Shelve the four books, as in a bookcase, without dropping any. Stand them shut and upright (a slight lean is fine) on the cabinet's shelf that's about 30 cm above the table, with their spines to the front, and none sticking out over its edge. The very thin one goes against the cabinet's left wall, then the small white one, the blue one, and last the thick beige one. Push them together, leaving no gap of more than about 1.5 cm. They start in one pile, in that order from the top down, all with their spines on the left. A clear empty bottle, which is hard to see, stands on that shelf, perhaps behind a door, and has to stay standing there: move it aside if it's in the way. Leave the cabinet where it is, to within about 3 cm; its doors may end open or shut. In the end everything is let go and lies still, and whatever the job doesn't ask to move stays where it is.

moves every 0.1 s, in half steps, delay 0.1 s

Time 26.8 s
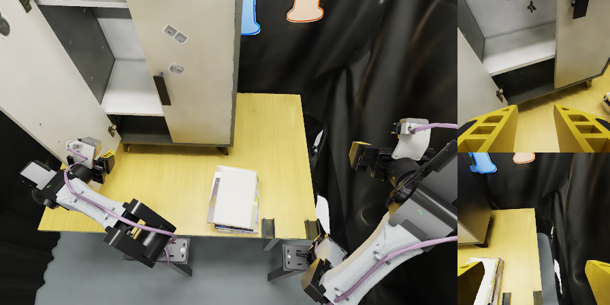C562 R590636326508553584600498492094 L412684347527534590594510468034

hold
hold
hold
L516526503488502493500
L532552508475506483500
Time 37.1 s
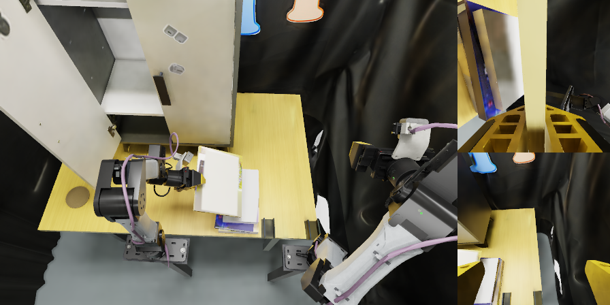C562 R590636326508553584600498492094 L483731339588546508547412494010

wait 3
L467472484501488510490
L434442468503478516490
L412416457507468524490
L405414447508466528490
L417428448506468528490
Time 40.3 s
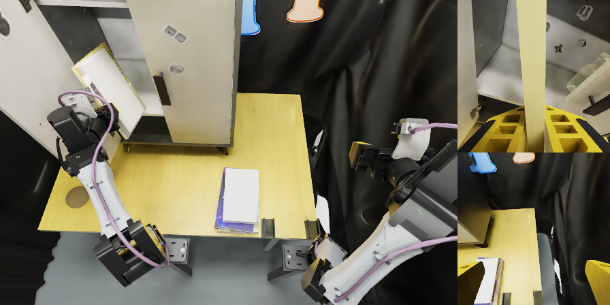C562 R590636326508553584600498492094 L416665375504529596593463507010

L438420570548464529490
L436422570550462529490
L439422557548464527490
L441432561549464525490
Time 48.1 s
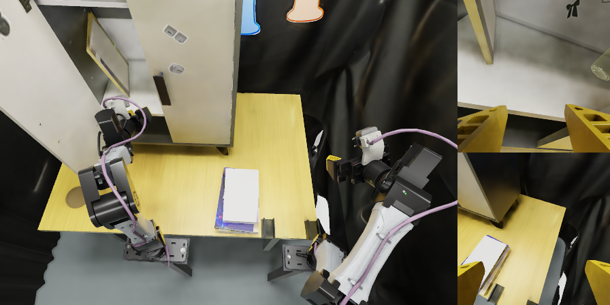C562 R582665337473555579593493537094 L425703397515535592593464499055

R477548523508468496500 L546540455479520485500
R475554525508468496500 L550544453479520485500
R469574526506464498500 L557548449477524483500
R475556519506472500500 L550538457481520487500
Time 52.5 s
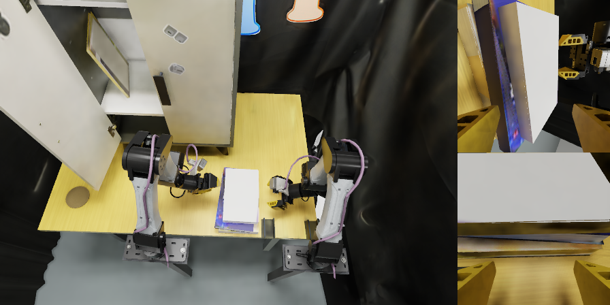C562 R544768342418557509508496600073 L493756344586551504551414493071

R487500479490498509500 L507504476486502493500
R489498481490498509500 L507502478486502493500
R489498479490498509500 L507502478486502493500
R489500477488498509500 L507502476486502493500
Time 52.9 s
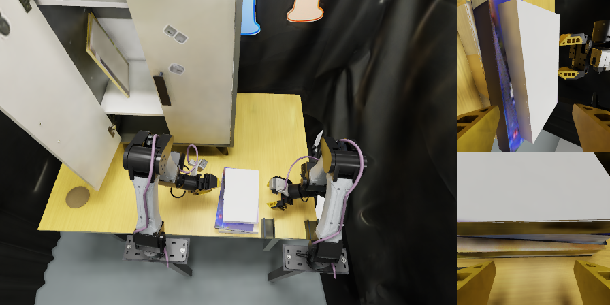C562 R544769342418557508507496600073 L493756344586550504550414493071

R489500479488498507500 L505502480488502495500
R493500482490498505500 L503500484492500496500
R495498490494498502500 L501500488494500498500
R500498496 L499502490
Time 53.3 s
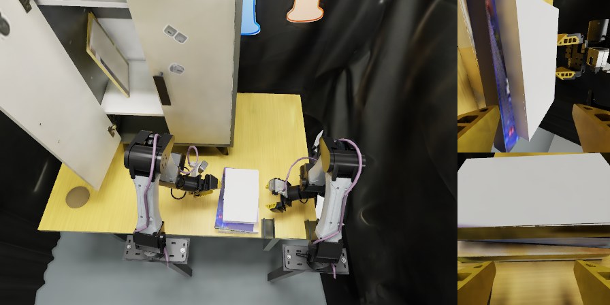C562 R543769340416555505506500600073 L494756342588548501548412497071

L500502496
hold
hold
hold
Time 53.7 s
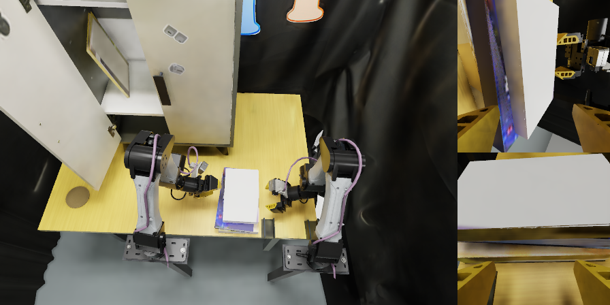C562 R542769339416554504506501600073 L494756341588548501548412498071

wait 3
R482500509 L504522500
R463498516502502500500 L508542500
R453496523504504500500 L512554499
R457496526504510500500 L515552509506496500500
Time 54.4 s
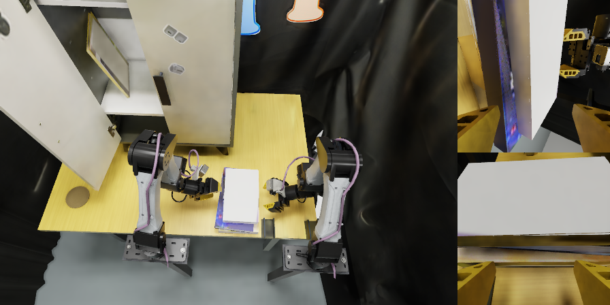C562 R539769340416554503504501600073 L494761339588548498548412501071

R464494530504512500500 L521536523512496499500
R466494532504512500500 L530524530514496499500
R457494526504508498500 L522510533514496499500
R451494523506506498500 L514502535514496501500
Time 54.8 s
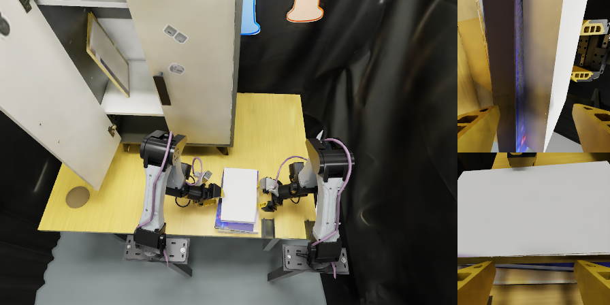C562 R533769341416554504507503600073 L498768336588547496547412502071

R449496517504506498500 L504500534512494501500
R449496515504506500500 L500500528510494503500
R448498509504504500500 L500500528510496503500
R448500505504500500500 L499500526510496503500
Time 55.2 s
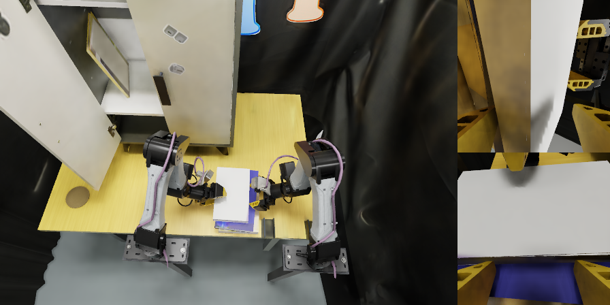C562 R525768341416555504507503600073 L499768337588547497547412502071

R458500502 L499500520508498502500
R466500500504498500500 L499500512506498502500
R478498503 L500496508
R482498505 L502494506
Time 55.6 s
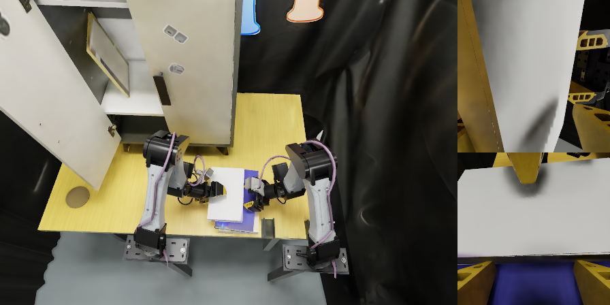C562 R520769341417556503506504600073 L499769340587549500549413500071

R486498505506498502500 L506474506
R486496505506498502500 L508454508
R516496505506498502500 L514432505
R546496503506498502500 L518414503
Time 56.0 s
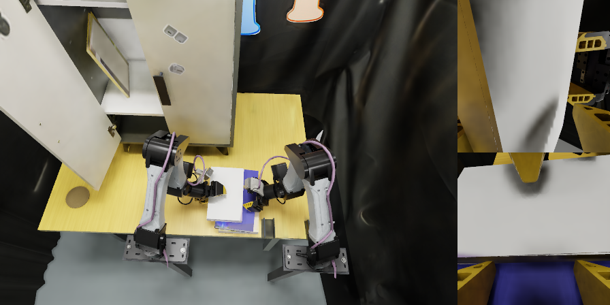C562 R520769340417556503506504600073 L498767340586550501550414500071

R550496501506498502500 L518426503502502494500
R568494502 L514454497500502496460
R576492498506498502500 L507480490494502498460
R562490499504496502500 L503490486492502498460
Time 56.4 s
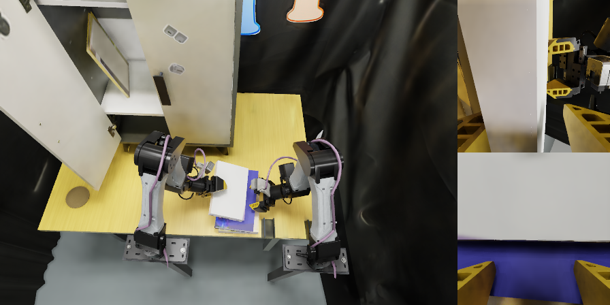C562 R528770340417556503506503600073 L500758342587549503549413497043

R568488496 L493462488494502498468
R572488494504496500500 L481434489496502498470
R562486491504496502500 L479430489496502498470
R542486492 L462428492504500498471
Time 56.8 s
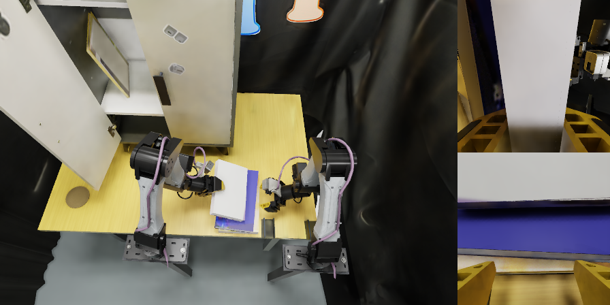C562 R539770341417556504507503600073 L499755342586551503551414499029

R515486489502494502500 L450432497510496499490
R502486492502494502500 L452438493510498499490
R502486498 L446438495514496503490
R502486502 L444440497518496503490
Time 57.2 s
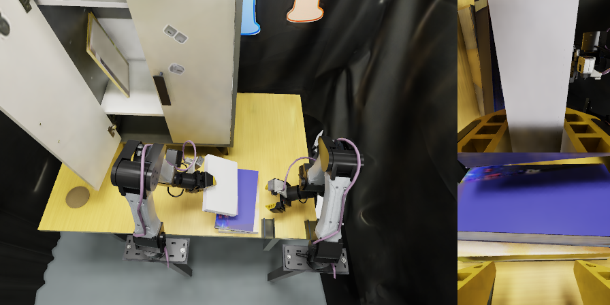C562 R542770339417556504506502600073 L490747344583555510555416500029

R502486504 L440444495518494505490
R502488506 L438442495520492505490
R502490506 L438440495520492507490
R502494504 L438440493520492507490
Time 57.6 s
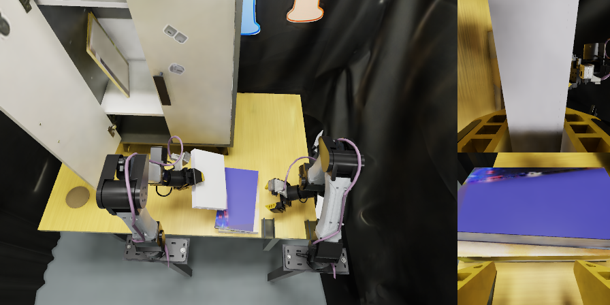C562 R542769340417555503505501600073 L479741346578559522561421499029

L436438496523492509490
L436438496523492509490
L436434496525492511490
L460444498520498505490
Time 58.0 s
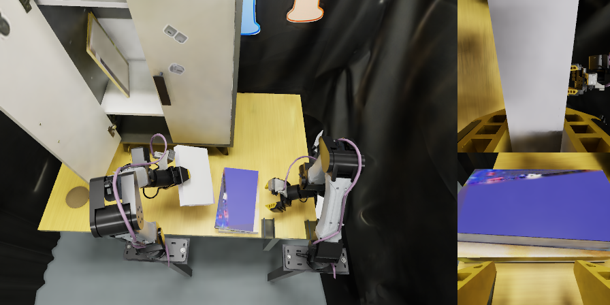C562 R542768340416555503505501600073 L466735346569563534568426499029

L460440504522498507490
L455432510524496507490
L441422515531492510490
L431412524535490514490
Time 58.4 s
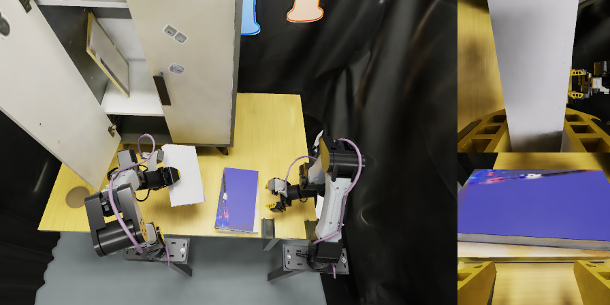C562 R542768340416555503505501600073 L457730345562566542572431500029

L435408526537492516490
L437410521535492516490
L441408523535494516490
L441404525537494518490
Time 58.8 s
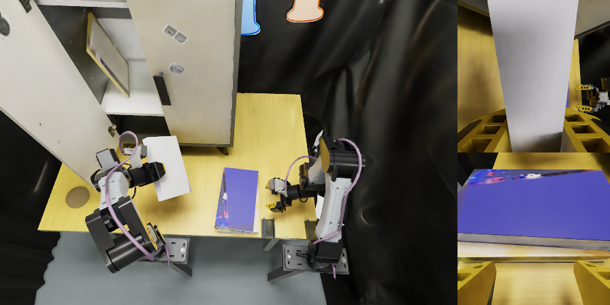C562 R542768340416555503505501600073 L445722348551566556579438500029

L442400529539494518490
L463416524533498514490
L470408532533502516490
L472400538535502518490
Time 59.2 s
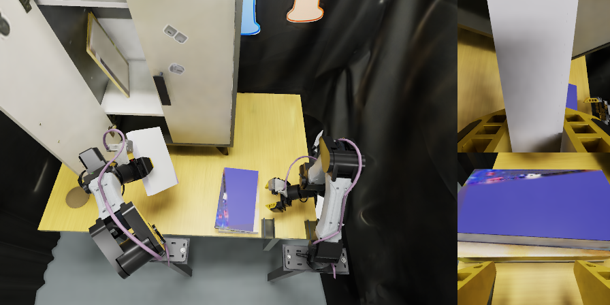C562 R542768340416555503505501600073 L435715350541564565583445501029

L460384544539500524490
L468396538537500522490
L468390542539500524490
L472386546541500526490
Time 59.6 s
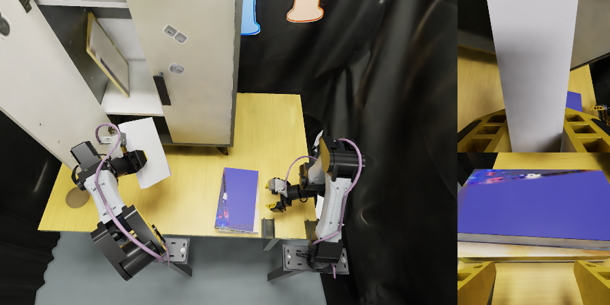C562 R542768340416555503505501600073 L431707354536561570587451499029

L467372554544498528490
L471380550541500526490
L471370554544498530490
L473366556546498532490
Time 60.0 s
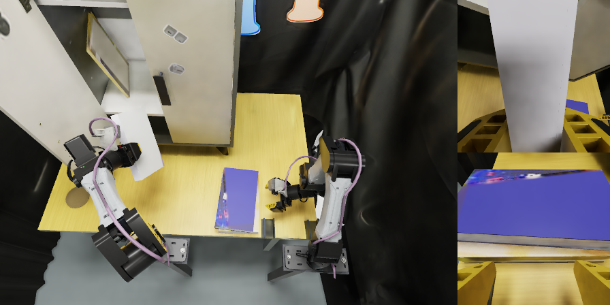C562 R542768340416555503505501600073 L426699358529559576591458498029

L475360557548498533490
L479366551546500532490
L479366547546498530490
L480372543544498530490
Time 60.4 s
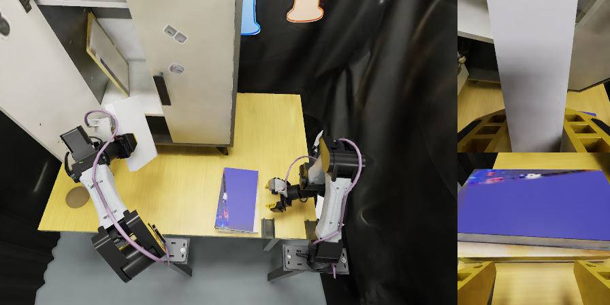C562 R542768340416555503505501600073 L423692363523555580594465498029

L482374541544500528490
L484376539544500528490
L486378537542500528490
L488384535539500526490
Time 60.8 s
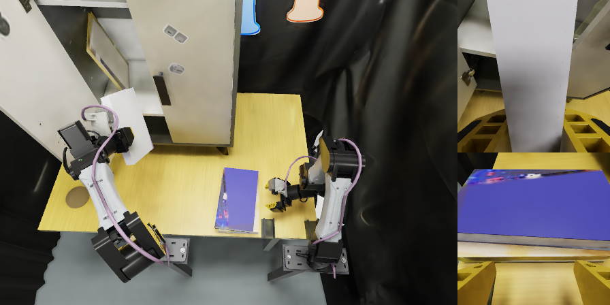C562 R542768340416555503505501600073 L421687366518552583595469498029

L488384533539502526490
L488386533539502526490
L488386533539502526490
L488386533539502526490
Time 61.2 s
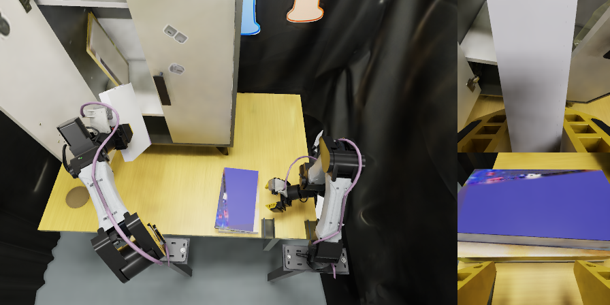C562 R542768340416555503505501600073 L421684368516551585596472498029

L490392531537502524490
L490396529537502522490
L491402527535502520490
L491404525535502520490
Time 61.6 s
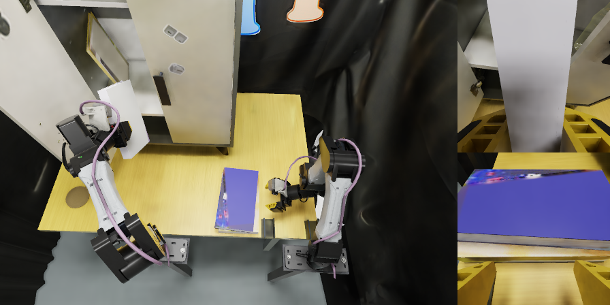C562 R542768340416555503505501600073 L420683369515549586597474498029

L491404525535502520490
L493404524535504520490
L493410522533504520490
L495424516529504516490
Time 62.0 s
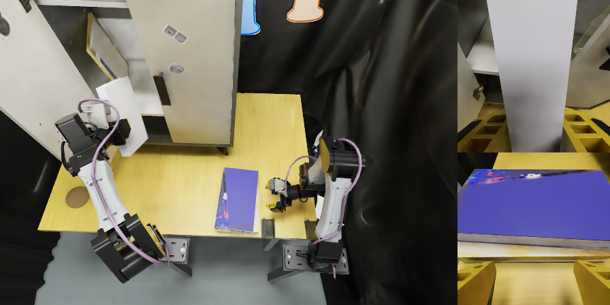C562 R542768340416555504505501600073 L420679370514546588597476497029

L499446510523502513490
L502466506515502509490
L502480504508502506490
L502492502
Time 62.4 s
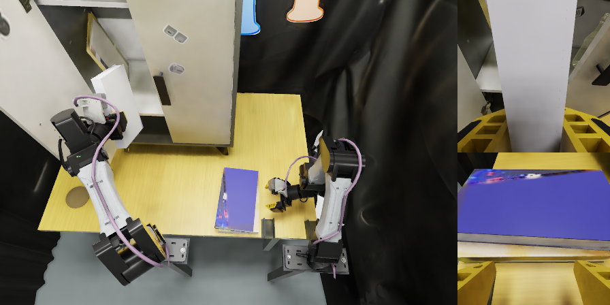C562 R542768340416555504505501600073 L419671372511538592598483495029

hold
hold
hold
L488474531514492505490
L479450559527486511490
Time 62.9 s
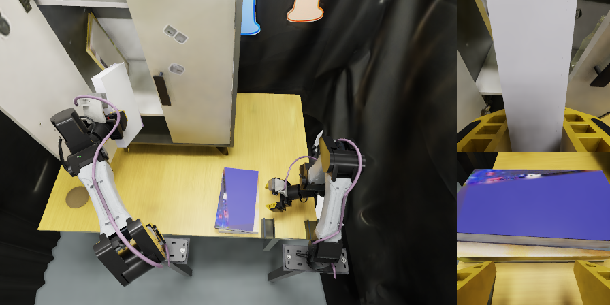C562 R542768340416555504505501600073 L419670372512537592598483494029

L469432584539478516490
L455430595543470518490
L447440595543464518490
L447444593545460516490
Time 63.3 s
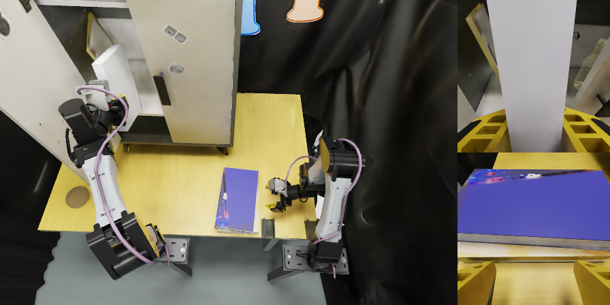C562 R542768340416555504505501600073 L420663383508523597599490494029

L453458591545462514490
L459468588543462512490
L465480584543464510490
L470488580543464510490
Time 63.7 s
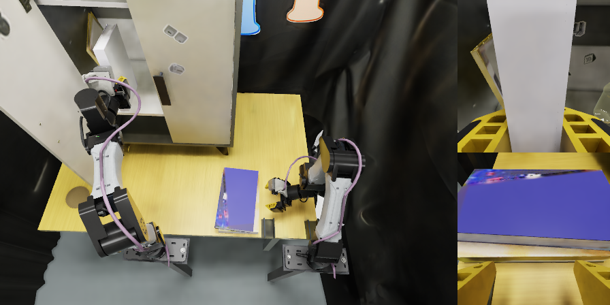C562 R542768340416555504505501600073 L418661398498507600600497503029

L474498576540468508490
L478504573538470508490
L474494545532474504490
L470498540526478505490
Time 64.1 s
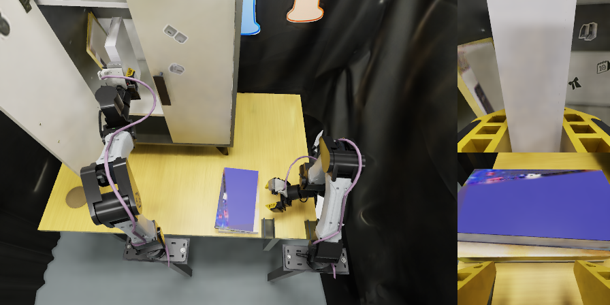C562 R542768340416555504505501600073 L420668412492496600600499508029

L468502536522480505490
L470508542520482505490
L458528544512484501490
L452546543504486500490
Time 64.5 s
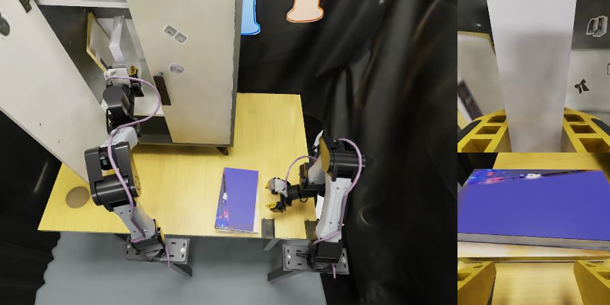C562 R542768340416555504505501600073 L419672419490490599600500510029

L452538535504488500490
L438524529504490502490
L419510524506490502490
L427492516508488502490
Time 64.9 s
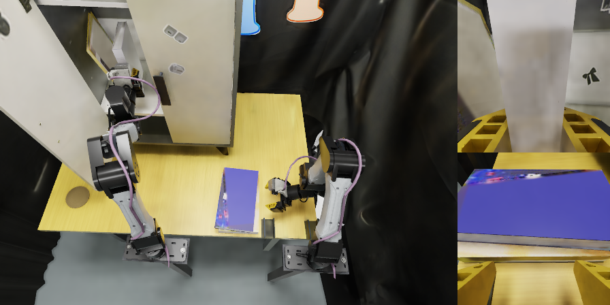C562 R542768340416555504505501600073 L415681426492494599600500508029

L429488514510486501490
L435494512510486501490
L437500515508488502490
L438504509506486502490
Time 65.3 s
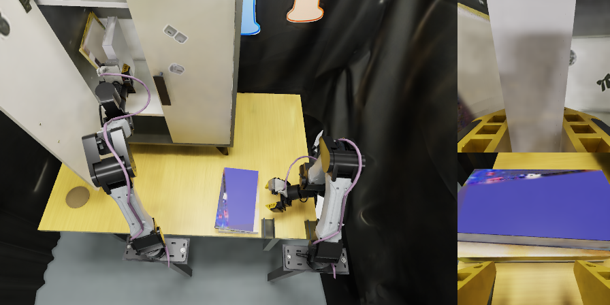C562 R542768340416555504505501600073 L408679429492490599600501508029

L440516503502484500490
L442526499500480498490
L442532499498480498490
L442538499498478496490
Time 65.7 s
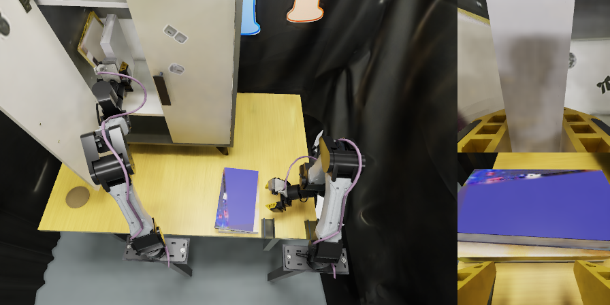C562 R542768340416555504505501600073 L407678431496488599600501505029

L440542499496478496490
L440546499494476496490
L438550499492476496490
L438548497492476496490
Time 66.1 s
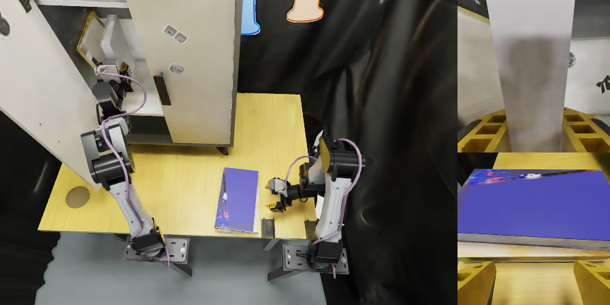C562 R542768340416555504505501600073 L407679431497487599600501503029

L438546497492476496490
L438544495492474496490
L438542495492474496490
L438544495492474496490
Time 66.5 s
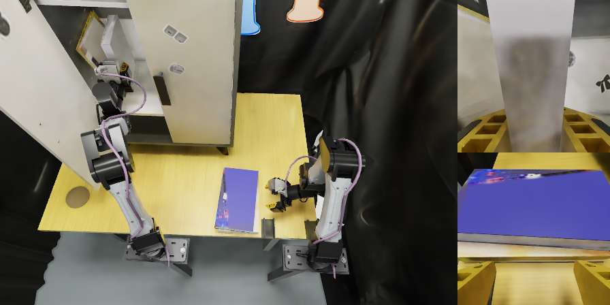C562 R542768340416555504505501600073 L407680431497487599600501503029

L438544495492474496490
L440542495492474496490
L442538495490474497490
L444536495490474497490
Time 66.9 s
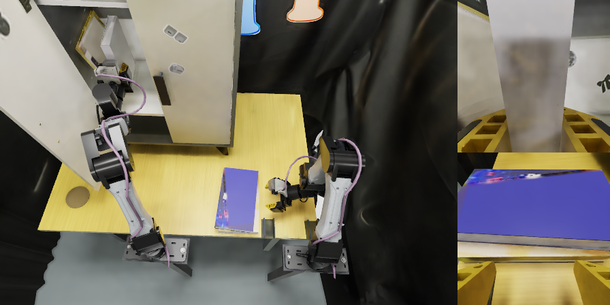C562 R542768340416555504505501600073 L407680432498486599600501503029

L446536495490474497490
L448536495490476497490
L452534495490476497490
L460530494490478495490
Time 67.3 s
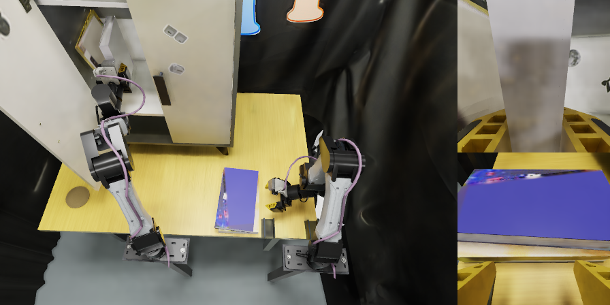C562 R542768340416555504505501600073 L404682431494487599600501506029

L482518497494488496490
L516492501
L540488506502512500490
L538488506502512500490
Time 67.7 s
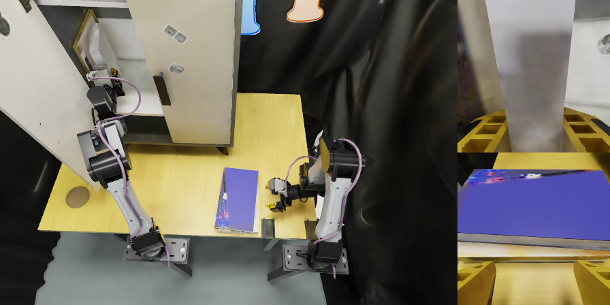C562 R542768340416555504505501600073 L395686430481492598598500519029

L536488506502512500490
L534490504502512500490
L534490504502512500490
L528490502502512500490
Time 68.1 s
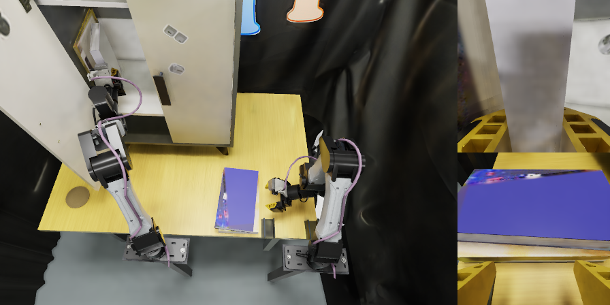C562 R542768340416555504505501600073 L395686430480492598598500520029

L526490501502512500490
L522490501502510500490
L522490501502510500490
L520490501502510500490
L518490503502508500490
L514490503502506500490
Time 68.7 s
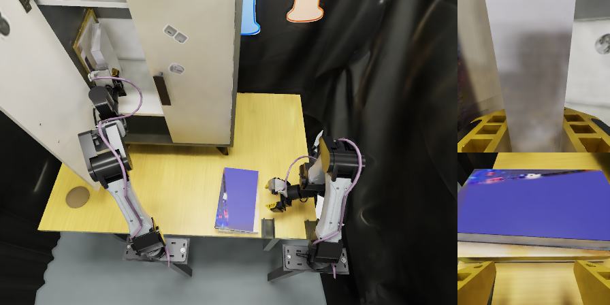C562 R542768340416555504505501600073 L396686430482492598598501518029

L510490501
L504490502
L498490500
L494490498
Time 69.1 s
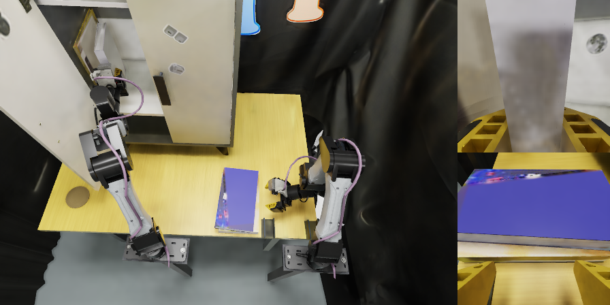C562 R542768340416555504505501600073 L398686430485492599599500515029

L494492498
L488494499
L484496499502494500490
L484496499502494500519
L484496499502494500519
L484496499502494500517
L482516501496494498500
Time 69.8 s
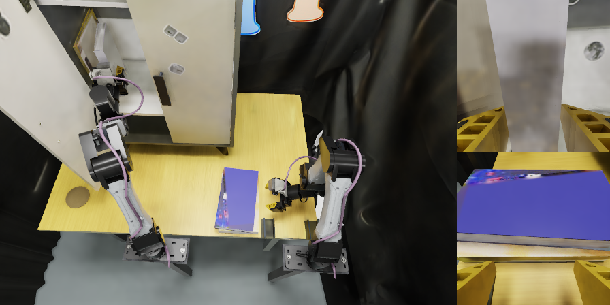C562 R542768340416555504505501600073 L399682430485487598599501515046

L482540505490494497500
L484548507486494495500
L498544502488496497514
L508538498490496497514
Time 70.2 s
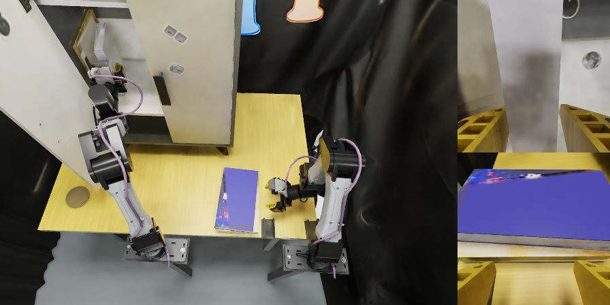C562 R542768340416555504505501600073 L399680430485486598599501515049

L519526477496496498520
L524520455498496500513
L526522430496496500509
L525508416496496500500
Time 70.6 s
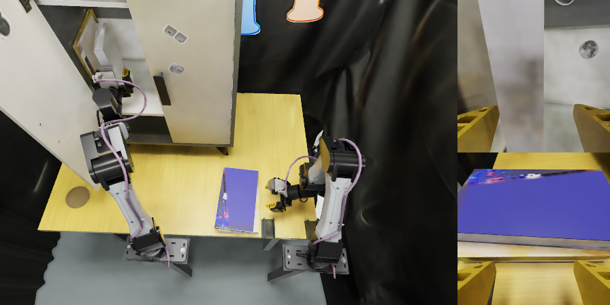C562 R542768340416555504505501600073 L402685427484490598599500516073

L518492429
L527508444490506497500
L536532458477516491500
L548562457461524484500
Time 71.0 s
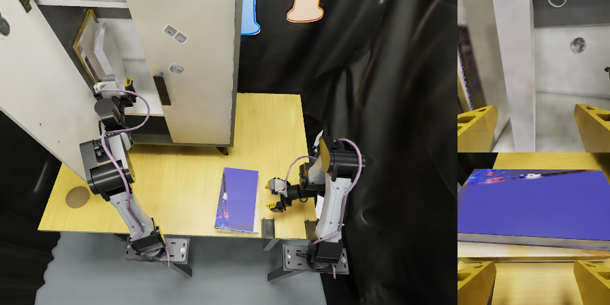C562 R542768340416555504505501600073 L405685417484492598599499516074

L558580455453530479500
L561590447449532477500
L563598440447532475500
L562596430446530473500
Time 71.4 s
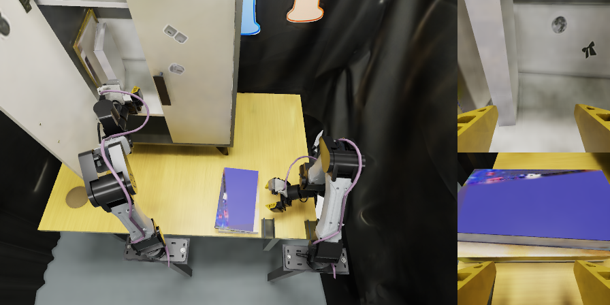C562 R542768340416555504505501600073 L413691411497510599600494504074

L564590422448530473500
L552574431459524478500
L554570429461524478500
L558572427461526478500
